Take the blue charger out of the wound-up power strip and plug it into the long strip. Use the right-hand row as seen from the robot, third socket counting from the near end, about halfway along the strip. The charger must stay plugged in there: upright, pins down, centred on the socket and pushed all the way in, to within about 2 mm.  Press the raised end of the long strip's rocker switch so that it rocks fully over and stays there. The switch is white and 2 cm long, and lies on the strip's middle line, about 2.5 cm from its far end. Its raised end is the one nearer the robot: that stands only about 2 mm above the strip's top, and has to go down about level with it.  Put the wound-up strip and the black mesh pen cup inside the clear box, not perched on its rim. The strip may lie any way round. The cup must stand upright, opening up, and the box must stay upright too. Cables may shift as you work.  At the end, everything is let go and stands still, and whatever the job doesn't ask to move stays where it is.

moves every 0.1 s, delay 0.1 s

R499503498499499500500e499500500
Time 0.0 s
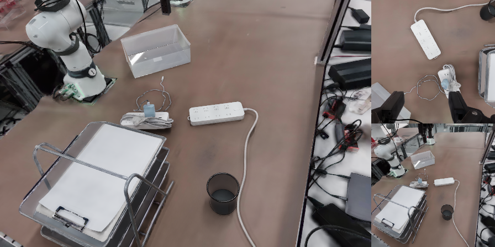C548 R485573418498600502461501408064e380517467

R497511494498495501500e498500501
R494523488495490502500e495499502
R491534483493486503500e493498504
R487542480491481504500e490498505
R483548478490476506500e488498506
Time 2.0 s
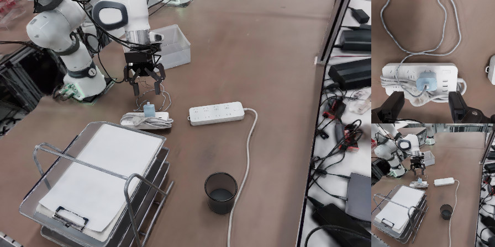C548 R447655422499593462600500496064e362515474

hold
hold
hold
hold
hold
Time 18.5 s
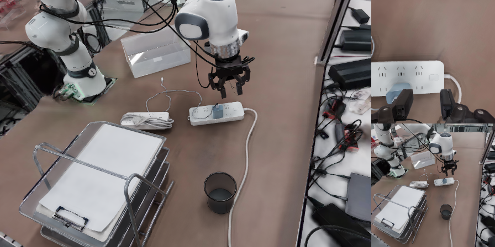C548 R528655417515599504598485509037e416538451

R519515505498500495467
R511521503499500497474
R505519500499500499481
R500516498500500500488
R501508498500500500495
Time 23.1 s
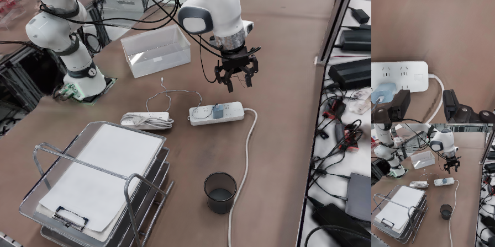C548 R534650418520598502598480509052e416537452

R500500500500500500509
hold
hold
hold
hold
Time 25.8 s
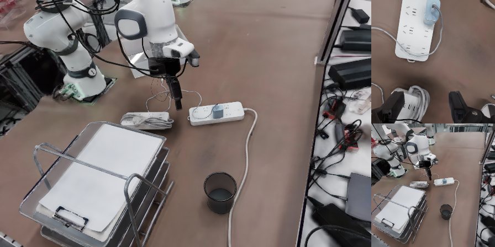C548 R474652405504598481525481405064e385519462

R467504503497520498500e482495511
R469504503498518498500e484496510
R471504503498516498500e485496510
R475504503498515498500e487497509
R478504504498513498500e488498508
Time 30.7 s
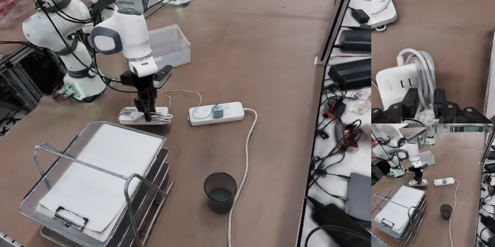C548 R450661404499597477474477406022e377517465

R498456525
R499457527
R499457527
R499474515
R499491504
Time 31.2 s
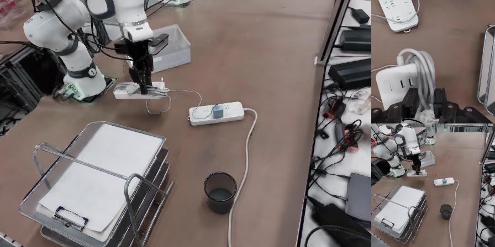C548 R450640416499597477474477406022e359515480

R500503497
R501500497
R500496498
R499497500
hold
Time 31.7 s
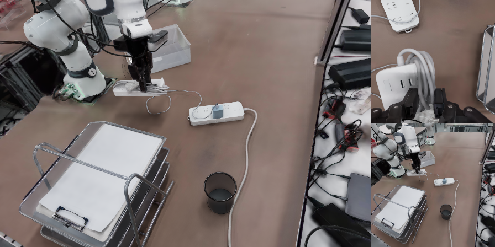C548 R450639416499597477474477406022e358516482

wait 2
R503500505e500500500
R511500518500498500490e499500499
R521500537501496499490e499500498
R529500556502495499490e499500496
R531500572503494499490e500500495
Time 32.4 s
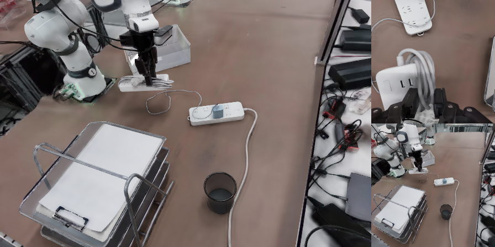C548 R455639427501597477479478405022e357516481

R529500586503492500490e500500494
R522500597504491500490e500500494
R512500604504491500490e500500494
R501500607504491501490e500500494
R489501606503491501490e502500495
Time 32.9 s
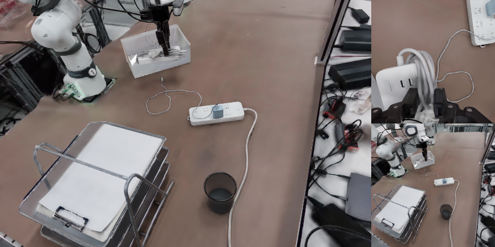C548 R466639476505598483495483402022e356516479

R479501600503492502490e502500495
R471501589503493502490e501500496
R467500575503493503490e501500497
R469500560502494502490e501500497
R474500543501496502490e501500498
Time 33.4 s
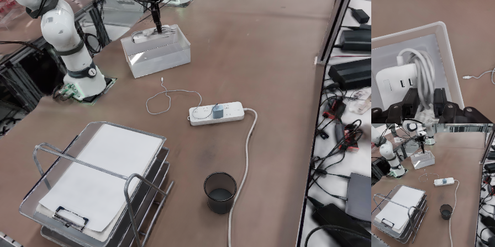C548 R452639523505599488511487401022e357515477

R484501524e502500499
R495501508e502500500
hold
hold
hold
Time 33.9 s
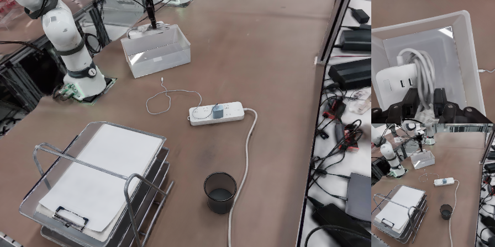C548 R446639531504599488513488402022e358515477

hold
R499511504500498500490
R498523507500496500490
R498532506500497500490
R500531502
R502527500
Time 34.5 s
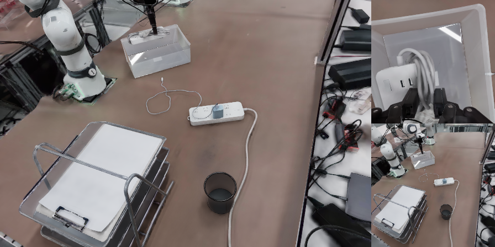C548 R445649533503599488517488402022e363515479

R501527500
R500529500
R501528499
R501517500
R501514500
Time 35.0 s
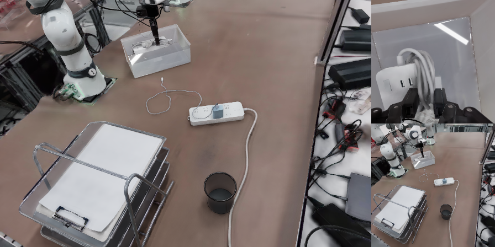C548 R445662533503599488517488402022e374516484

R500513500
R500517499
R501513500
R501508500
R500507500
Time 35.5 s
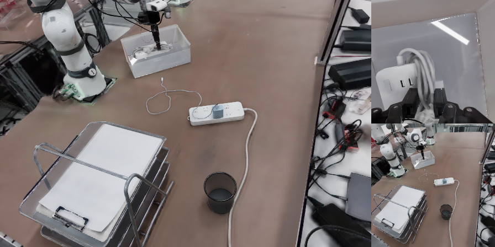C548 R445669533504599488517488402022e380517487

R500508500
R500508500
R500507499
R499510500
R499509500
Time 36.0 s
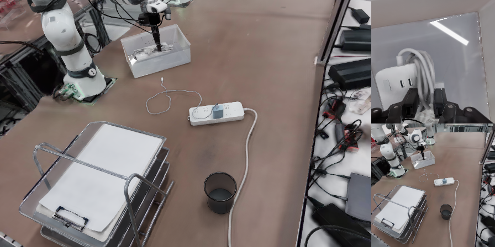C548 R446671533504599488517487402022e382518487

R498509500
R498507501
R498507501
R497507501
R497507501
R497507501
R497507501
R497507501501500501521
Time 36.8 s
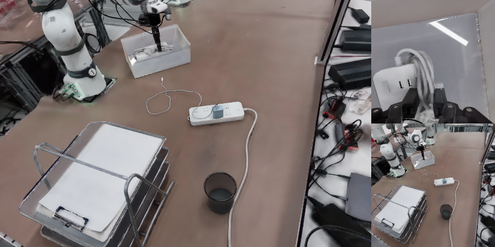C548 R446671533505599487517487402021e382518487

R497506501501500501521
R497506501501500501521
R497505500500500501516
R500500500500500500509
R500500500
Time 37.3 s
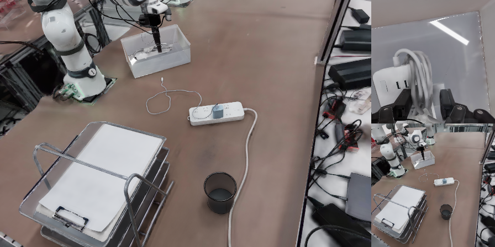C548 R446672533504599488517488402041e383518488

hold
hold
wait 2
R500486499
R500472499
R499454497
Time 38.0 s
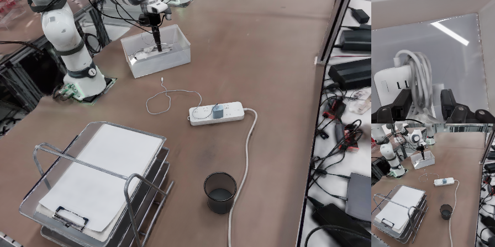C548 R446669533505599488517488402042e380518486

R498447495
R503446485
R507449477
R504473484
R499493497
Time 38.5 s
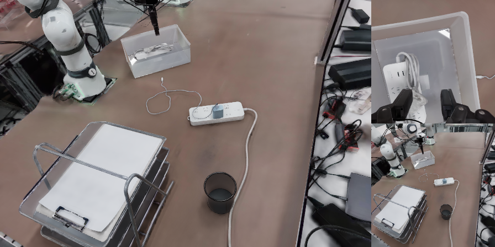C548 R449643526505599488516487402042e360515477

R497506504
R500502502
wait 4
R503499500e503500501
R513497499502502501500e509500503
R527494496503505502500e518499505
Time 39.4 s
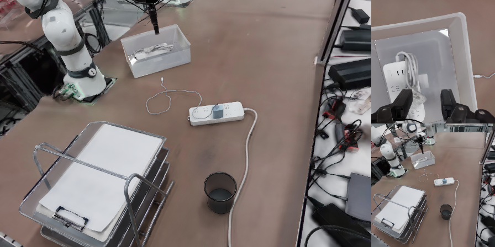C548 R449643526504599489516488402042e360515477

R543493491505507503500e530500507
R555492486506508502500e537501507
R566491476507509502500e542503505
R575491462508511501500e548506502
R583493445508513500500e553509497
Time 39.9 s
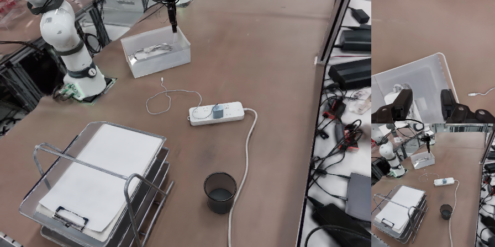C548 R476638518501600499501499400042e375516479

R586496426507514499500e556514492
R584499410506514498500e557518487
R579502392505515497500e557523478
R568506375503515497500e554528472
R554509365501514496500e550532467
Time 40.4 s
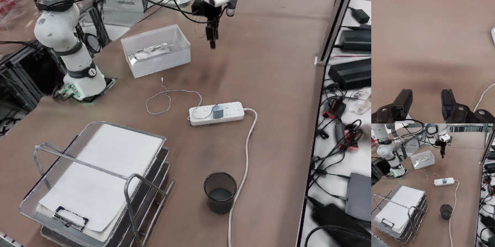C548 R519637470507599509473511404042e402525472

R540511358499513496500e544536463
R523513355497512496500e537538459
R508514358496510497500e531540457
R495514365495508497500e523541457
R485513376495507498500e517541459
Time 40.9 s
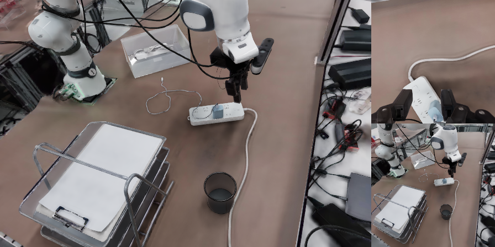C548 R532643394516599502453509412042e421542452

R478512390494506499500e511539462
R475512407494504500500e507536466
R475511425495503500500e503531471
R478509442496502500500e501526477
R484506459497501501500e500520483
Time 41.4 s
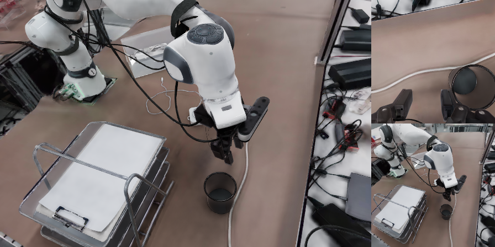C548 R520649343518598491445502417042e425559434

R492504478e500513490
R498502493e501506497
hold
hold
hold
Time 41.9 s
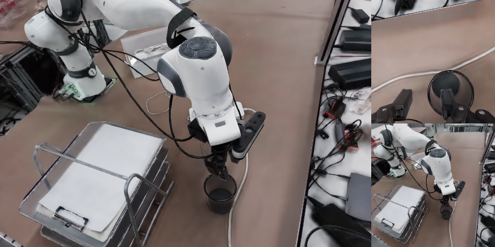C548 R517650334517598489444500417042e425564430

R499502499
hold
hold
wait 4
R498509501501500501488
R495517501502501503488
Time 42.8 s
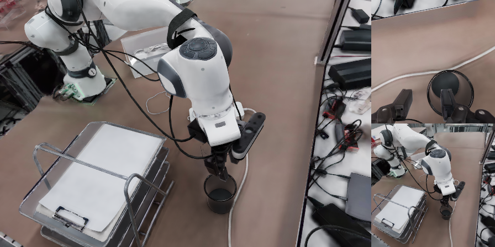C548 R517651334516598489444500417041e425565430

R496514501501501502490
R499510499
R500508500
R500512500
R501510499
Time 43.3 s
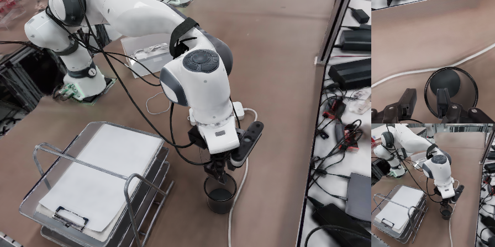C548 R515658334514598490444500417030e426568429

R501506499
R501505500
R502507499
R502508499
R502506499
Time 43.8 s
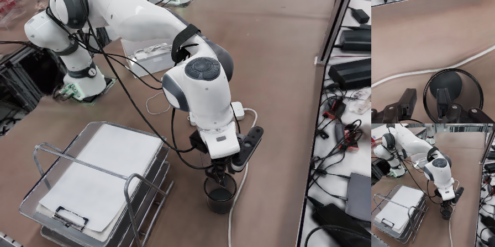C548 R516662334514598490444499417030e427570429

R501502500501500500470
R500500500501500500470
R500500500501500500472
R500500500500500500479
R501500501500500500486
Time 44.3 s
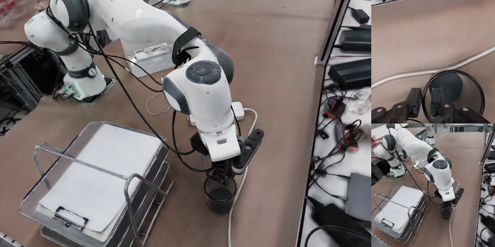C548 R516663334514599490444500417011e427571428

R500500500500500500493
R499501500500500500495
R499501500500500500495
R499501500500500500495
R499491500
R499481501
R498467505
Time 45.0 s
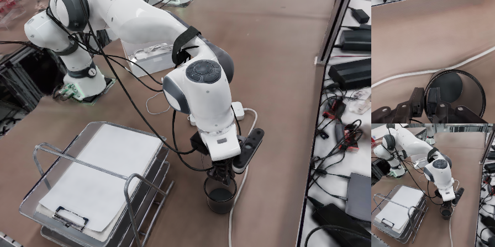C548 R516661334514598490444500417005e426570428

R497460509
R494459517
R493461522
R491462525
R491461524
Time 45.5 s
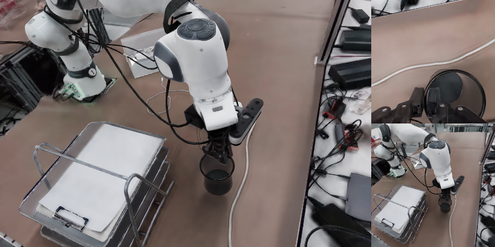C548 R514642341514599491444500417005e423557434

R494478513
R497493504
R500504497
R501500497
R502495499
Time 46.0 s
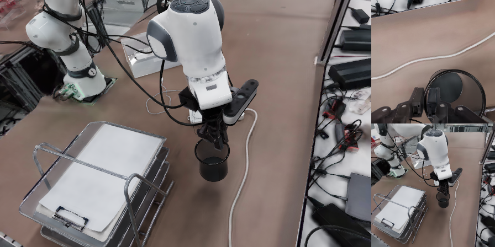C548 R512635346514599490444500417005e420549439

R500497500
hold
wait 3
R503499505500498500496e500499501
R508497519501493500496e499494507
R515494541502487500496e496486515
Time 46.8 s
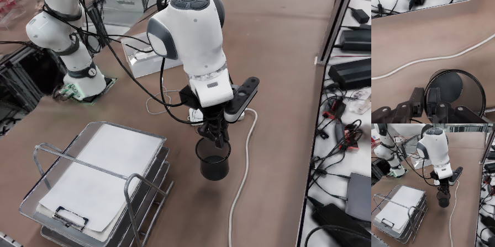C548 R513634347514599491446500416005e420547441

R519492563503481500496e493478523
R520490581503475499496e488472529
R518490597503470499496e483469533
R514489613503465499496e476467535
R505489625502461499496e470467536
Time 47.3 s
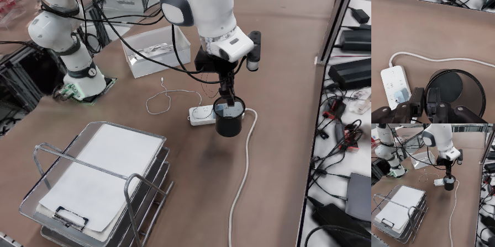C548 R524628395516599506496506400005e412535455

R493489632502457498496e463467535
R478491636502455498496e456469533
R465493635501454497496e451473528
R452497629500453497496e447477523
R439500618499453497496e445481517
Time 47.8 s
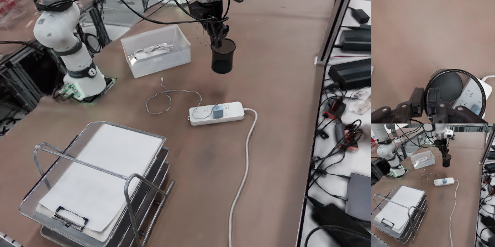C548 R513624460509598520567508426005e394521469

R431503603499454497496e445486510
R427505587498456496496e445490504
R426509570498460496496e449494500
R431511554498465496496e454498496
R440511538498470497496e462500494
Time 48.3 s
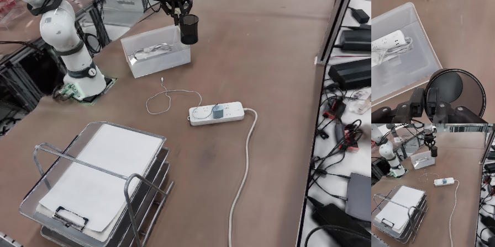C548 R475626509497598520600503499005e368515473

R452510526498475497496e470502493
R465508516498482498496e479502494
R481505508499490499496e488501496
R495501501499496499496e496500499
R502499499
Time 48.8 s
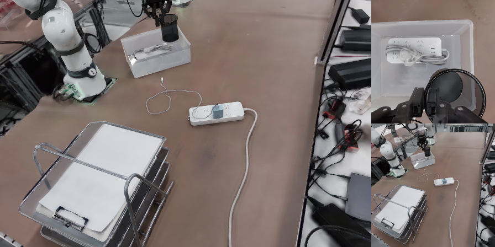C548 R455631519494598517594500533005e355516470

hold
hold
hold
R500510501
R498521503
R499529503
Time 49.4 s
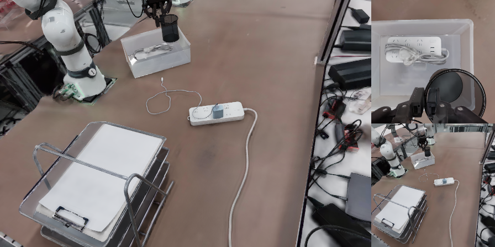C548 R455633519494599516594500534005e356516471

R500528503
R501525502
R500527502
R501527502
R501526501
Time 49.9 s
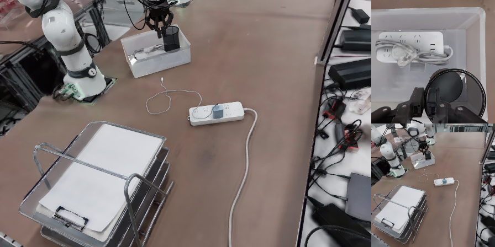C548 R455647520494599516594500534005e363515474

R501515501
R500513502
R500512502
R500516501
R501513501
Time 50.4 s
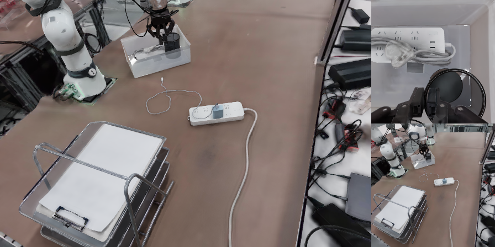C548 R455655520494599516594500534005e370515476

R501508502
R500507502
R500508501
R500509501
R501508501
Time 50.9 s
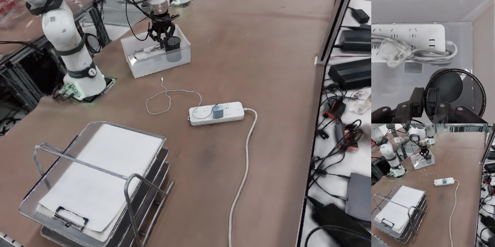C548 R455660520494599516594500534005e373516478

R501506501
R500503501
hold
hold
hold
R500501500500499500530
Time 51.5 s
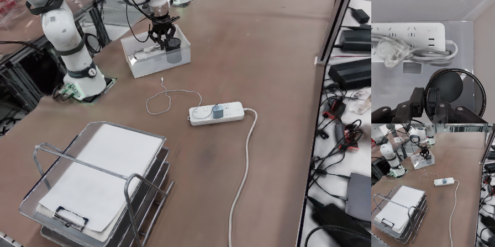C548 R455661520495599516594500534005e375516479

R500500500500499500530
R500500500500500501529
R500499500500500500522
R500490501500500500515
R500480500500500500508
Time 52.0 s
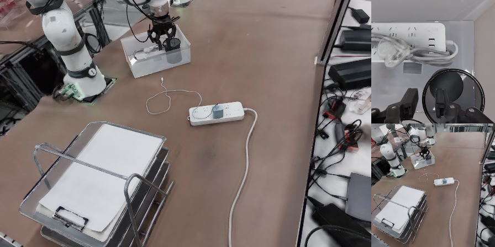C548 R455661520494599516594500534029e374516478

R499466499500500501532
R499460498500500501530
R499456497499500500529
R499455497499500500523
R499454497499500500516
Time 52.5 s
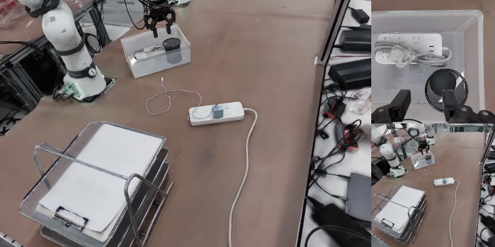C548 R455643521494598517594499534050e362515473

R499454498499500501510
R499474498
R499493498
R500505497
R501502497
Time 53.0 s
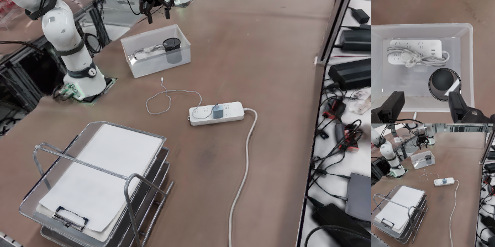C548 R455629521494598517594500534064e354516470

R501498498
hold
hold
hold
hold
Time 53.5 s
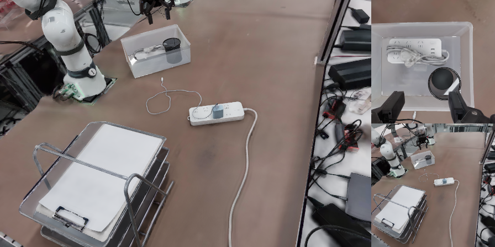C548 R455629520494598516594500534064e355516470

hold
hold
hold
hold
hold
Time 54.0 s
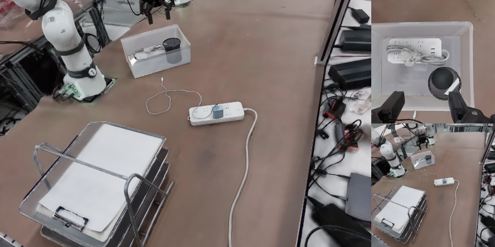C548 R455629520494599516594500534064e355516470

hold
hold
hold
hold
hold
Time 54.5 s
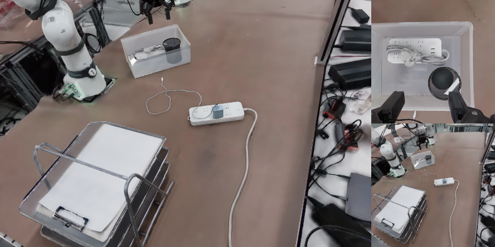C548 R455629520494599516594500534064e355516470

done
